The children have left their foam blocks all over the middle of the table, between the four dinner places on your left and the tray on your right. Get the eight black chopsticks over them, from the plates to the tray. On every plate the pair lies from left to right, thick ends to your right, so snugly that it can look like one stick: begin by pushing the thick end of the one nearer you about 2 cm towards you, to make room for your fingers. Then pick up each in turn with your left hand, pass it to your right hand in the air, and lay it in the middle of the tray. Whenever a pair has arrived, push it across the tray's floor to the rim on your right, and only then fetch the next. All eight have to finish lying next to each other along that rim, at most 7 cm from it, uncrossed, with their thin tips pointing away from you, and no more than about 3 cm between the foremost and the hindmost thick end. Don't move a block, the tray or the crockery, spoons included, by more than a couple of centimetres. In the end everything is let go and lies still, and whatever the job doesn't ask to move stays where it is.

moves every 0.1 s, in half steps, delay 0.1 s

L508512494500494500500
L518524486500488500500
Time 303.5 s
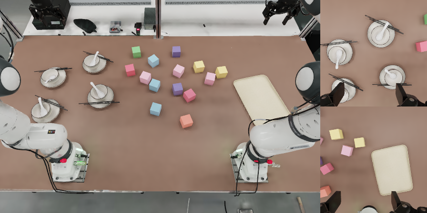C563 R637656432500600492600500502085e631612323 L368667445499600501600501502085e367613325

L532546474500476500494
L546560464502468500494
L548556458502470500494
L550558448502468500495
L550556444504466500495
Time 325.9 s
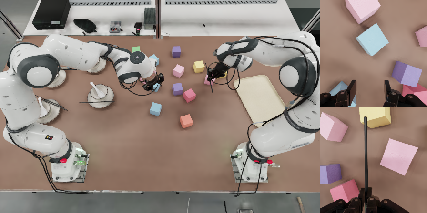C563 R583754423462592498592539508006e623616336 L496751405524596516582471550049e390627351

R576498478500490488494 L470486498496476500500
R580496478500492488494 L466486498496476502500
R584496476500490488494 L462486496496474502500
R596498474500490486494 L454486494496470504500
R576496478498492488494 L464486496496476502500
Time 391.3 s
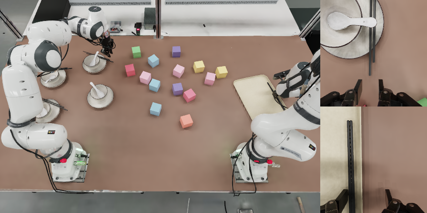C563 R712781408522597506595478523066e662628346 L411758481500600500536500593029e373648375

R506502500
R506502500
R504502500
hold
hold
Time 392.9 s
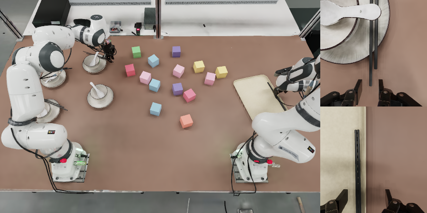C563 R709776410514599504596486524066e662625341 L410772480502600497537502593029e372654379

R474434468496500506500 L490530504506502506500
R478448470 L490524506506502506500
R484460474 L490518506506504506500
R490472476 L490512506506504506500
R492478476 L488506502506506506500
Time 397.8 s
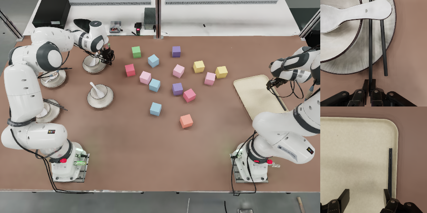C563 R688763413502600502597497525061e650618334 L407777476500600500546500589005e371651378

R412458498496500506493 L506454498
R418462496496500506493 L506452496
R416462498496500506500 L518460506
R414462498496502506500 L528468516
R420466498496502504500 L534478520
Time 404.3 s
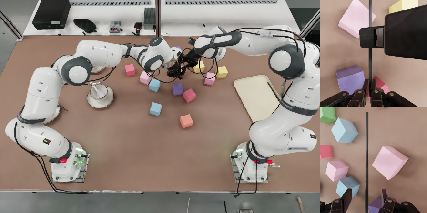C563 R535750446445584498583555502054e626633363 L536753425545589501589455501005e407659370

R494508518
R498504518
R498502518
R498502514 L500500496
R498504510
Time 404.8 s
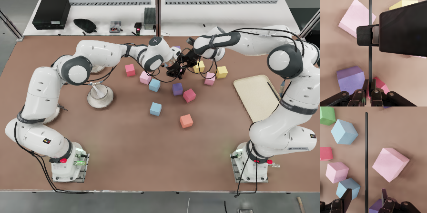C563 R534751448445583499583555501054e625634364 L535753426545589500589455501005e407659370

R500504504
hold
hold
hold
hold
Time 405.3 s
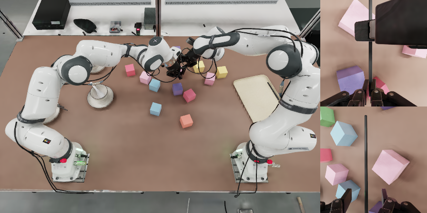C563 R534752449445583500583555500054e625635365 L535753426545589500589455501005e407659370

hold
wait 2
R502498500500500498460
R502498500500500498460
R500498498500500500460
R500498498500500500462
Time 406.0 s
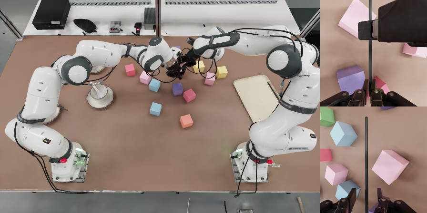C563 R534751449445584500584555501030e625635365 L535753425545589500589455501005e407659370

R502498498500500500477
R502498498500500500486
R502500498500500500494
R502498498500500500494
R502500498500500500494
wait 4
L498498500502500500540
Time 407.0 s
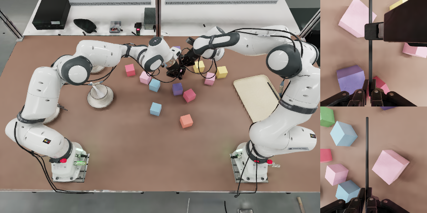C563 R534751449445584500584555500005e625635365 L535753425545589500589455501005e407659370

L498496500502500500540
L492484500502500500540
L486472500502500500540
R516498490500498498494 L458466510502494502529
R534498484500496496494 L432462520500488506517
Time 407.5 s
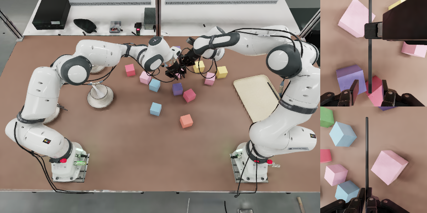C563 R535752449445584500584555500005e625635364 L535751425545589500589455501047e406658370

R562500474500494492494 L410474532500482508500
R586498466500494490494 L400488538500478510500
R598496460500492490494 L402498536500474510500
R604492454500492490494 L408502530498474510495
R604492452500492490494 L416504526498474510495
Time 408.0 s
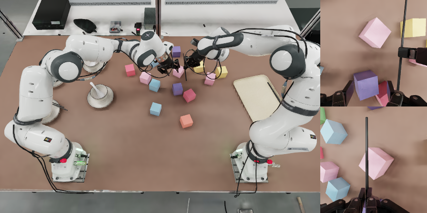C563 R545753446449586499586551502005e627632361 L522748432541591505591458509058e400650368

R602492450500492490494 L420502526498474510500
R576492456500494492494 L438500520498478506500
R576492456500492492494 L438498520498478506500
R578494456498492492494 L436498522498478506500
R588494454498492490494 L428500526498476508500
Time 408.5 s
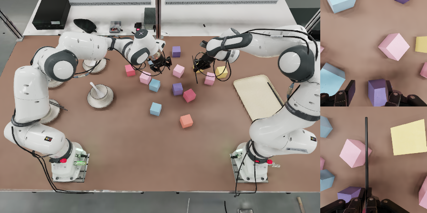C563 R561753441455589498589545505005e630626354 L509748437536593508591463521053e396645366

R574494462500494492494 L440500520498480506500
R578494460500492492494 L438500520498480506500
R580494458500492492494 L436500522496478506500
R590494454500492492494 L428500524496476508500
R572494460500494494494 L440500518498480506500
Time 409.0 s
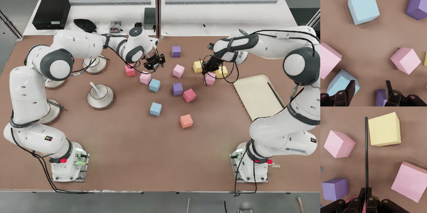C563 R576754436460592497591540507005e632622348 L498749443531594511589467531053e393641365

R576494460500492492494 L436500518496480508494
R578494458500492492494 L434500518496478508494
R588494456500492490494 L426500522494476510494
R572494462500492492494 L440500516496480508500
R576494460500492492494 L436500516494480508500
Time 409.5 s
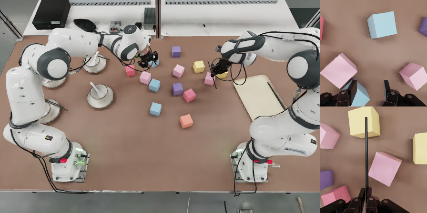C563 R590754431465594497593535510005e632619342 L487749448527595513586470541048e390639364

R578494458500492490494 L434500516494478508500
R590496456500490490494 L426502520492476510500
R574496460500492490494 L440500514494480508500
R578496460500490490494 L438500516494480508495
R582496458500490488494 L436500516494480508495
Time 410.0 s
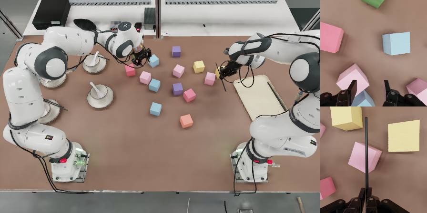C563 R604754426469595497594531512005e632616337 L476749454522597514582474551047e388638364

R594498454500488488494 L428502520492478510500
R578498460500490488494 L440502514494480508500
R582498458500490488494 L438500516494480508500
R584498458500488488494 L436502518494478508500
R594498454500488486494 L430502520492476508500
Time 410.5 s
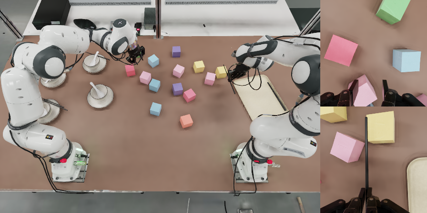C563 R617755422474596498595526514005e632615332 L465750458517598514577478560042e386637364

R578498460498490488494 L442500516494480508500
R580498460498490488494 L442500520492480508500
R584498460498488488494 L440500522492478508500
R594498456500488486494 L434500526492476508500
R578498460500490488494 L448500524494480506500
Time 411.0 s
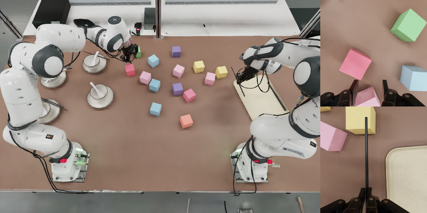C563 R632755417479598498596521517005e632613328 L453750462512599512570483569042e384636364

R580498460500490488494 L446500526492480506494
R582500460500488488494 L442502526492480506494
R592502458500488486494 L436502532492476506494
R576502464502490488494 L448504528492480506500
R578510464502492488494 L446506530492480506500
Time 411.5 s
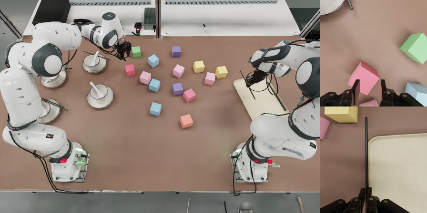C563 R646755411485599497597516520005e633613326 L441750467508599510563487577036e382636364

R580520464502490486494 L446508532492478506500
R590526462502490486494 L440510536490476506500
R572524468500490488494 L454512532492480504500
R568536470500492490494 L452516536492480504495
R566550472500492490494 L450518538492478504495
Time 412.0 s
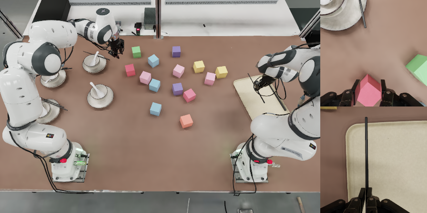C563 R660758406491600499597509522005e635613325 L430749471504600507554492583036e380637365

R570566472500492490494 L442520542490476504500
R556562478498494494494 L454520538492480504500
R556570480498494496494 L448522542492480504500
R560574482498494496494 L444526542490480504500
R562576482500492494494 L440526542490478504500
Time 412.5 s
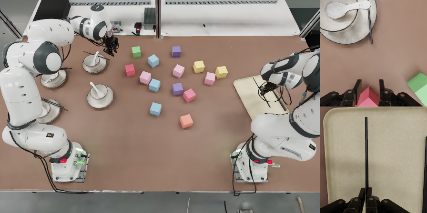C563 R671765402497600500597503522005e640614328 L419749476502600504546496589031e378639368

R548564486500494496494 L454526538492482504500
R532558490 L460532536494486502500
R518548494 L468536532496490502500
R514540498498494498494 L470538528496492502500
R514536500498494498494 L472536526496494502500
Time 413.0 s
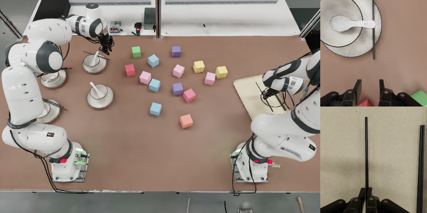C563 R679773399499600501597501523005e647617334 L410752480501600502539498592031e376643371

R512532502 L476532524496496502500
R508530504 L482528522
R504528506 L484526520
R502528508 L484526520
R502530508 L482526520
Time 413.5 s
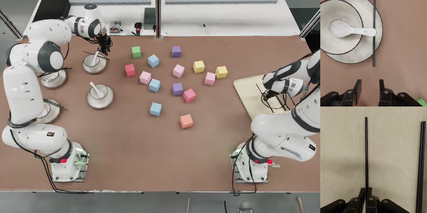C563 R680776398500600501597500524005e648618335 L406754482501600501537499593031e375645373

R502530508 L480526520
R502530508 L482526518
R500528510 L486524516
R500524510 L492522514
R500522510 L494518514
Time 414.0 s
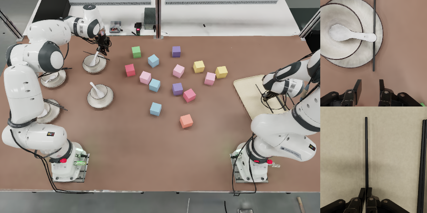C563 R680777398500600501597500524005e650619337 L404756483501600501537499593031e375646374

R500520510 L496518514
R500520510 L496516512
R498518508 L496512510
R498514506 L496506506
R500508504 L496500504
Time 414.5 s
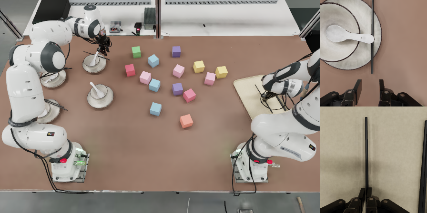C563 R680779398500600500597500525005e651620338 L404758485501600500537500593031e375649376

L496496500
L498494498
R500494498 L498494496
R498494498 L498496496
R498494498 L498496496
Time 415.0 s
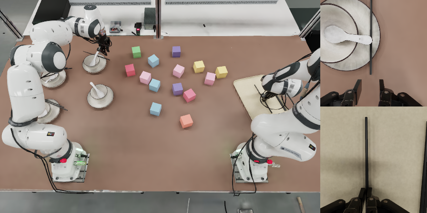C563 R680781399500600500597500525005e652621340 L404758486500600500537500593031e375650376

R498494496 L500496494
R500494496 L500496494
R500494496 L500496494
R500494496 L500498494
R500494496 L498498494
R500494496 L498498494
R500494496 L498498494
R500494496 L498498494
R498496496 L498500496
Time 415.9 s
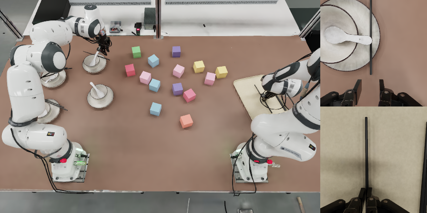C563 R680781399500600500597500525005e652621340 L404758485500600500538500593031e375649376

R498496496
R498498494
R498500496
hold
hold
